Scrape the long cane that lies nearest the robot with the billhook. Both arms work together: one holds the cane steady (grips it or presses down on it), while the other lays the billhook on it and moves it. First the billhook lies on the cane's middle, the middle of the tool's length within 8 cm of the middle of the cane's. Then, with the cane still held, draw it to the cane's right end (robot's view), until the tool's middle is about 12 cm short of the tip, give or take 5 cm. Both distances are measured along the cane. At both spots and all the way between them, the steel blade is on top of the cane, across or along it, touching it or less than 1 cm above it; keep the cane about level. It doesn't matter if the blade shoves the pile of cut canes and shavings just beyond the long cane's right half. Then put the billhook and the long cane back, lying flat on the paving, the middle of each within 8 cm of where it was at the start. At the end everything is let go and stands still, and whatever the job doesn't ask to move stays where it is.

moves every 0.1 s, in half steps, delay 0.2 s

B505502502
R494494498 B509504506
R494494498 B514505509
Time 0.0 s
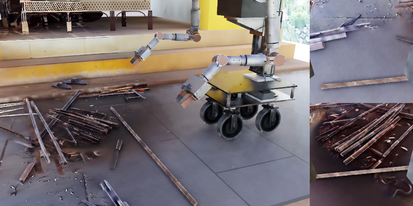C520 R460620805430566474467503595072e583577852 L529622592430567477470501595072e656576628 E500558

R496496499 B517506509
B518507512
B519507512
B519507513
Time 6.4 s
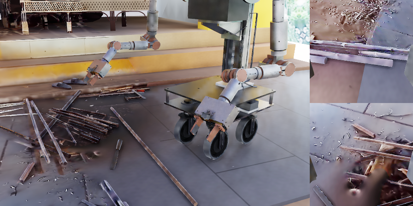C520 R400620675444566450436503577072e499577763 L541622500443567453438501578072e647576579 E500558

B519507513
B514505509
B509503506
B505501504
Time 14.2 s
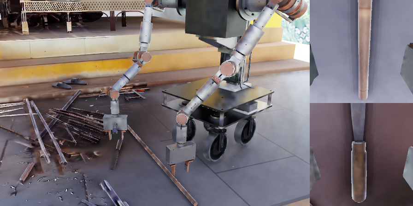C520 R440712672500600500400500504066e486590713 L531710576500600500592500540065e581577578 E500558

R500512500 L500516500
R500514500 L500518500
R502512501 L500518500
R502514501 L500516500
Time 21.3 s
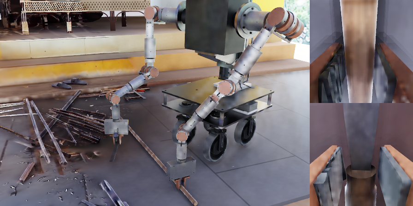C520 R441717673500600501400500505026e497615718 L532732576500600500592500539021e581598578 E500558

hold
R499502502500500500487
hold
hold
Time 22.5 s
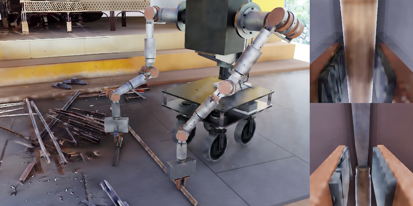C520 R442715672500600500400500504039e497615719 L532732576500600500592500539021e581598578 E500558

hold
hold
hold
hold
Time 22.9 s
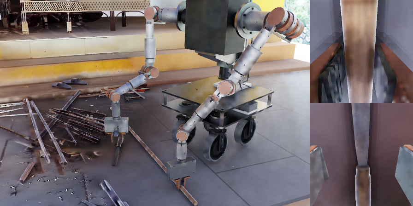C520 R442715672500600500400500504053e497615719 L532732576500600500592500539021e581598578 E500558

R500500500500500500511
R500498500500500500511
hold
hold
hold
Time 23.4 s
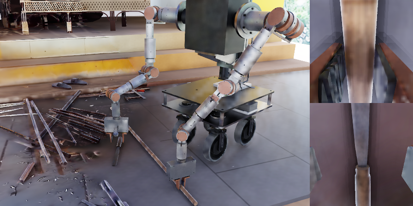C520 R442715672500600500400500504064e497615719 L532732576500600500592500539021e581598578 E500558

hold
R500510506500500500490
R501520514500498500490
R502524520
R500524518
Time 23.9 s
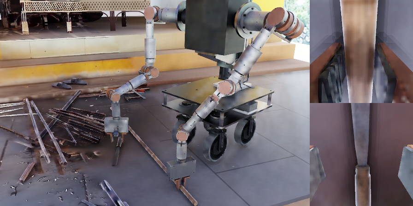C520 R442716674500600500400500503056e497615720 L532732576500600500592500539021e581598578 E500558

R498524517
R501522517
R501514511
R501514508
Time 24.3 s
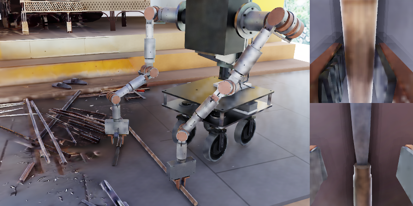C520 R442721677500600500400500503055e496616722 L532732576500600500592500540021e581598578 E500558

R499516510
R500516513500498500500
R501514511
R501514511
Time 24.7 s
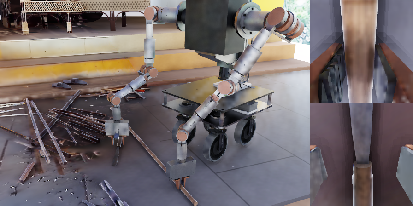C520 R442724679500600500400500503055e496616723 L532732576500600500592500540021e581598578 E500558

R501512508
R501512508
R502508504
R500508503
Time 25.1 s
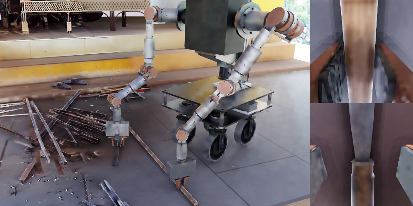C520 R442726681500600500400500502055e495616724 L532732576500600500592500540021e581598578 E500558

R500508500
R500510500
R500510500
R500508500
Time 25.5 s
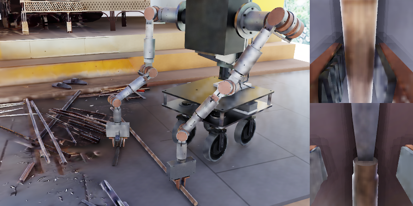C520 R443728682500600501400500502055e495616724 L532732576500600500592500539021e581598578 E500558

R500506500
R500506500
R500508500
R500508500
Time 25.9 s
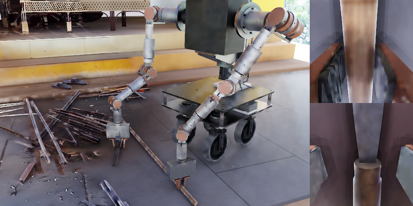C520 R443729682500600501400500502055e494616724 L532732576500600500592500539021e581598578 E500558

R500508500
R500506500
R500506500
R498506499
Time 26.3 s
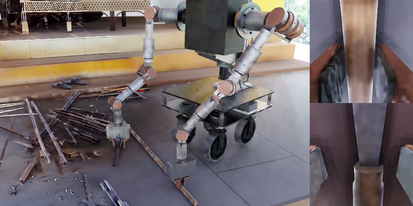C520 R443731682500600501400500502055e493616723 L532732576500600500592500539021e581598578 E500558

R500508500
R500508500
R500504500
hold
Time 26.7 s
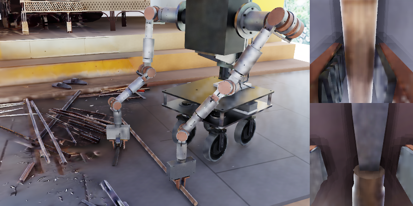C520 R443732682500600500400500502055e492616723 L532732576500600500592500539021e581598578 E500558

hold
hold
R498502499500498500488
R497500497500498500488
R494500495
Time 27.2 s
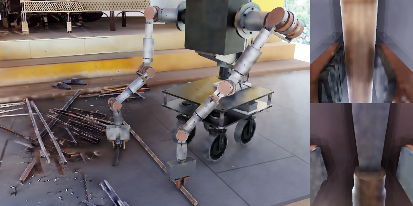C520 R443732682500600501400500502047e492616723 L532732576500600500592500539021e581598578 E500558

R495500493
R497500495
R495500496
hold
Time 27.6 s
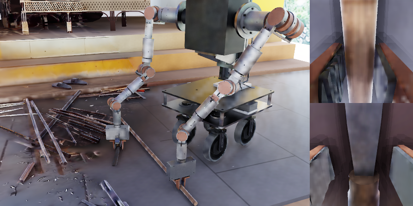C520 R442732681500600500400500502044e491615722 L532732576500600500592500539021e581598578 E500558

hold
hold
hold
R500502500500500500460
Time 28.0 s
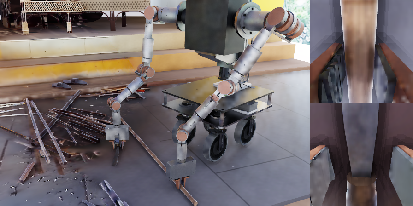C520 R441732681501600500400500502044e491615722 L532732576500600500592500539021e581598578 E500558

R500502500500500500460
R500502500500500500476
R501502498500500500476
R500502500500500500476
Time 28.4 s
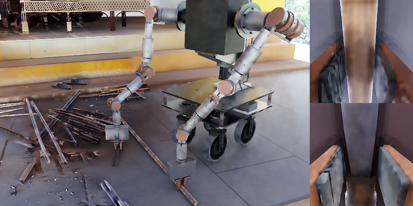C520 R441732681500600500400500502025e491615722 L532732576500600500592500539021e581598578 E500558

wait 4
R500496500
R500490500
R500482500
R500476500
R500486500
R500486500
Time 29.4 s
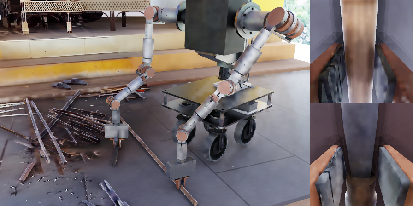C520 R440728680500600500400500502025e492616723 L532732576500600500592500539021e581598578 E500558

R500476500
R500472500
R500474500
R500474500
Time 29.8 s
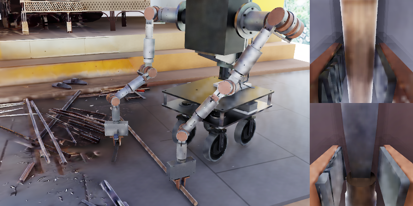C520 R440723681500600500400500502025e495616724 L532732576500600500592500539021e581598578 E500558

R498474499
R498474499
R500474500
R500486500
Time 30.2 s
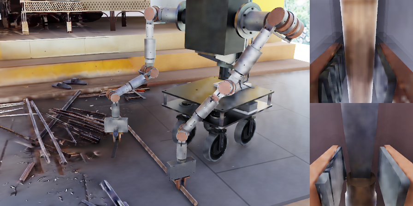C520 R440717680500600500400500502025e497617725 L532732576500600500592500539021e581598578 E500558

hold
hold
hold
R500502503e499502502
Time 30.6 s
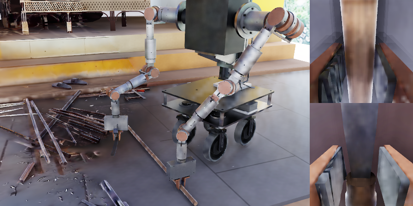C520 R440715681500600500400500502025e498617726 L532732576500600500592500539021e581598578 E500558

R501502508502504501490e499504510
R498504517503510505490e502506523
R498504527503512508490e504508535
R503506534503514508490e505510546
R507506538503516508490e506510555
R513506543504516511490e508510565
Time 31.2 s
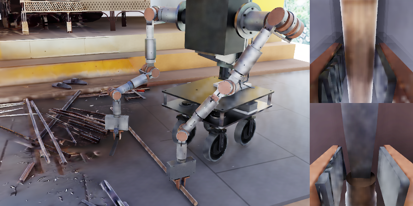C520 R441716685495600503401495511025e499618733 L532732576500600500592500539021e581598578 E500558

R522508545502518510490e510508572
R533508544501518508490e509504576
R545508546499518507490e509502582
R556508548498518506490e508498586
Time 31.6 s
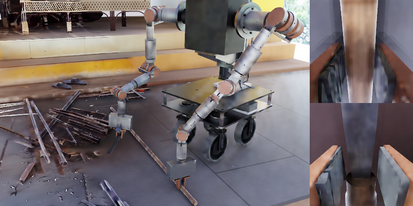C520 R445717693489599505404488526025e501619747 L532732576500600500592500539021e581598578 E500558

R566508549497518503490e508494586
R577506548497516500490e508490583
R587504549497518497490e506486582
R592504550497516497490e506482579
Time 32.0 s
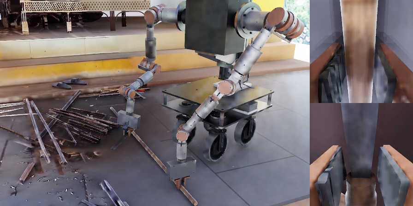C520 R458718703487599504409486540025e502618764 L532732576500600500592500539021e581598578 E500558

R592502550497514495490e506480573
R593500548497514492490e504480566
R587496549499514492490e502480559
R580494542499512492490e501482548
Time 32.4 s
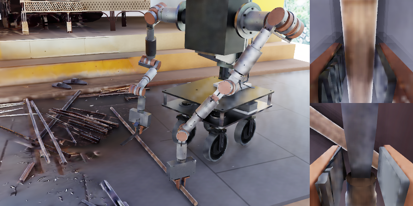C520 R478718712491600503415491552025e503614778 L532732576500600500592500539021e581598578 E500558

R564494533498508493490e500484540
R548496528500506494490e499488528
R528498516e500494516
R512500508e500498506
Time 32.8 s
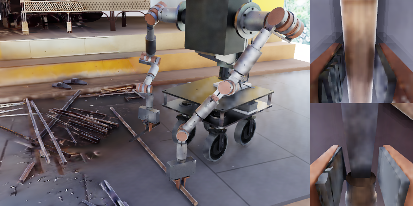C520 R491716719496600503419495558025e504611787 L532732576500600500592500539021e581598578 E500558

hold
hold
hold
hold
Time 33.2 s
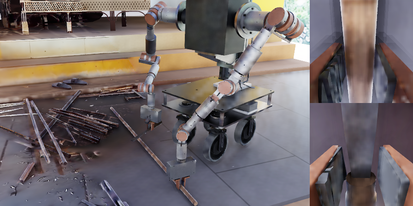C520 R493716720497600503419496558025e504610788 L532732576500600500592500539021e581598578 E500558

R500512500
R500520500
R499520502
R500518500
R498518499
R501516498
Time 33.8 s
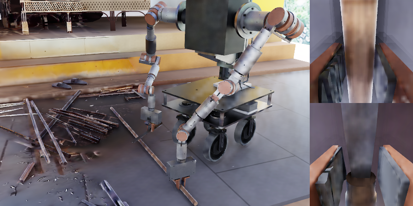C520 R493720721497600503419496558025e504610787 L532732576500600500592500539021e581598578 E500558

R501512498
R500510500
R500512500
R500512500
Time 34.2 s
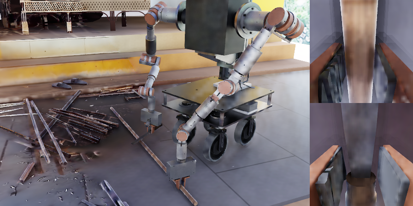C520 R493723721497600503419496559025e504611786 L532732576500600500592500539021e581598578 E500558

R500510500
R500508500
R498508499
R500508500
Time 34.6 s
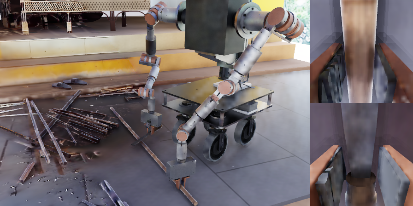C520 R494725721497600503419496559025e504611785 L532732576500600500592500539021e581598578 E500558

R500508500
R501508498
R501506498
R500506500
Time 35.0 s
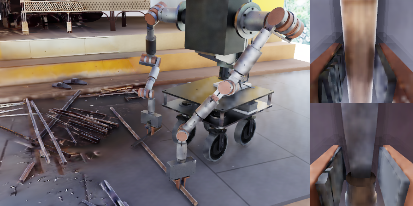C520 R494726721497600503419496559025e504612785 L532732576500600500592500539021e581598578 E500558

R500508500
R498508499
R500508500
R500508500
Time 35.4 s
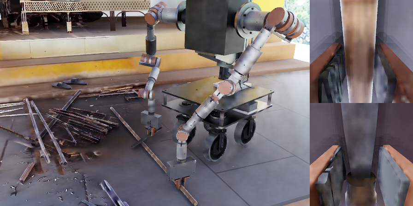C520 R493727721497600503419496558025e504612784 L532732576500600500592500539021e581598578 E500558

R500506500
hold
hold
hold
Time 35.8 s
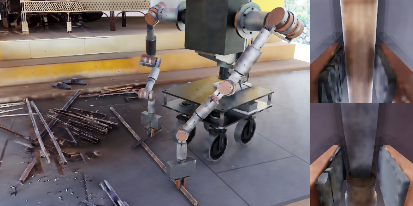C520 R493728721497600503419496559025e504612784 L532732576500600500592500539021e581598578 E500558

hold
R495502512
R492502522
R492502528
R491502529
R491500529502500501490
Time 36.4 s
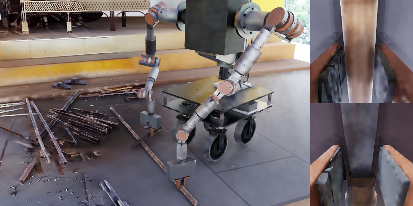C520 R492728723497600502419496558025e503611786 L532732576500600500592500539021e581598578 E500558

R491500529
R491502529
R489502528502502501490
R491500526
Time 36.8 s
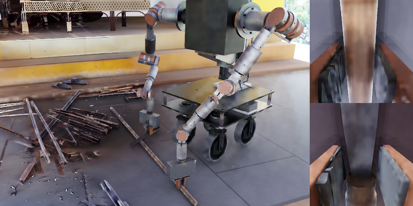C520 R490728729496600503419495558025e502609790 L532732576500600500592500539021e581598578 E500558

R494500529
R492502530502500501490
R492502530
R492500528
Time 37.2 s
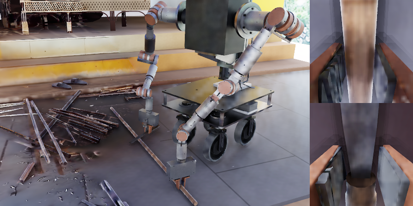C520 R488728735495600504419494558025e501607793 L532732576500600500592500539021e581598578 E500558

R492500530
R491500529502500501490
R492502528
R493502526
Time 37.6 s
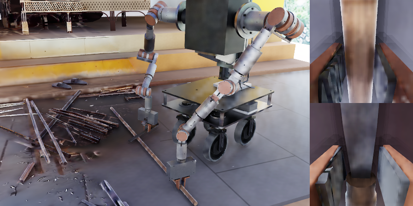C520 R487728741495600504419493558025e499605797 L532732576500600500592500539021e581598578 E500558

R494500529502500501490
R492500530
R492500530
R491500529
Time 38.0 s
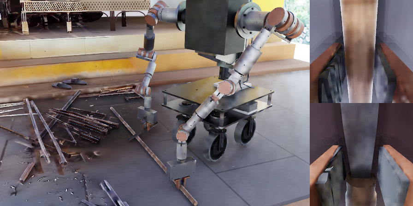C520 R485728746494600505419492558025e498603800 L532732576500600500592500539021e581598578 E500558

R492502530502500501490
R492502528
R492500528
R491500529502500501490
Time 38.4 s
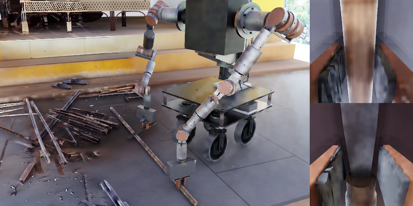C520 R484728752493600505419492558025e497601804 L532732576500600500592500539021e581598578 E500558

R492502530
R494502529
R494500529502500501490
R492500530
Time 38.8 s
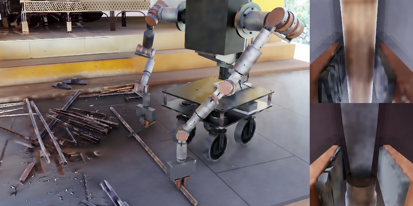C520 R482728758493600506419491558025e495598807 L532732576500600500592500539021e581598578 E500558

R492500530
R491500529500500503490
R492502528
R492502528
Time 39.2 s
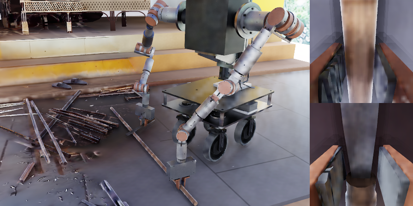C520 R480728763492599506419490558025e494596809 L532732576500600500592500539021e581598578 E500558

R489500528
R489500528502500501490
R489502528
R489502528
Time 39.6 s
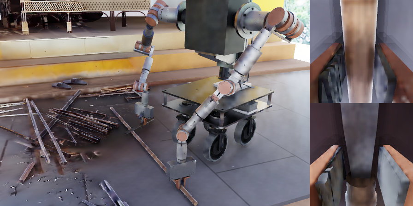C520 R478728769491599506419489558025e493593812 L532732576500600500592500539021e581598578 E500558

R490500531
R488500529502500501490
R489502528
R491502526
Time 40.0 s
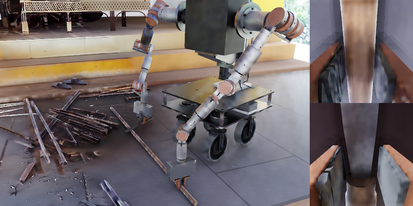C520 R476728775490599507419488558025e491591814 L532732576500600500592500539021e581598578 E500558

R489500528502500501490
R489500528
R489500528
R487500528
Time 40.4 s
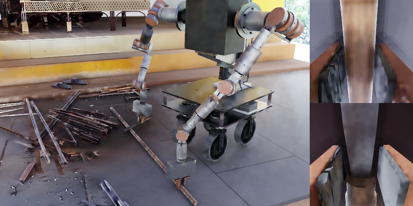C520 R474728780490599507419487558025e489589816 L532732576500600500592500539021e581598578 E500558

R487502528502500501490
R488502526
R489500525
R489500528502500501490
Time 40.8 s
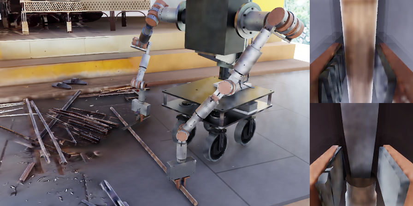C520 R471728785489599508419487558025e487587817 L532732576500600500592500539021e581598578 E500558

R489502528
R489502528
R489500528502500501490
R488500526
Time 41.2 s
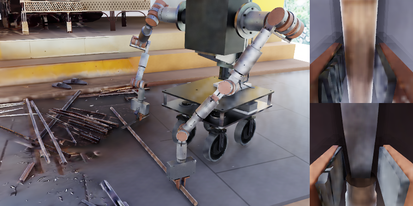C520 R469728791488599508419486557025e485585818 L532732576500600500592500539021e581598578 E500558

R488500526
R487500528
R488502526502500501490
R489502528
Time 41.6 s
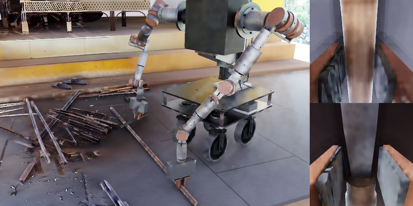C520 R466728796488599508419485557025e483583819 L532732576500600500592500539021e581598578 E500558

R488500526
R487500528502500501490
R489500528
R489500528
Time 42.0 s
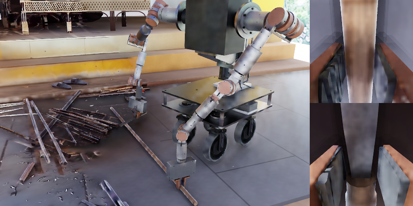C520 R464728802487599509420484557025e480582820 L532732576500600500592500539021e581598578 E500558

R488502526502500501490
R487502528
R489500525
R489500528502500501490
